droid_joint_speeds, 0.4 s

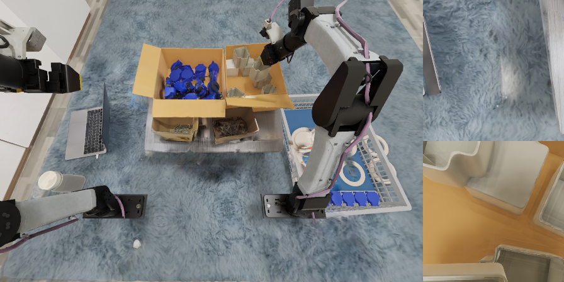R joints 3 127 118 -54 -17 -24, 533 -241 139, 42 30 -85, 52 -85 -5, 4. L joints 13 77 97 -82 7 11, 278 352 300, 47 -2 -88, -2 -100 2, 94. Camera -7 -36 618, 38 1 -93, 0 -100 -1

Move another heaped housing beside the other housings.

[0.02, 0.23, 0.30, -0.08, 0.26, 0.37, 1.00, 0.00, 0.00, 0.00, 0.00, 0.00, 0.00, 0.00]
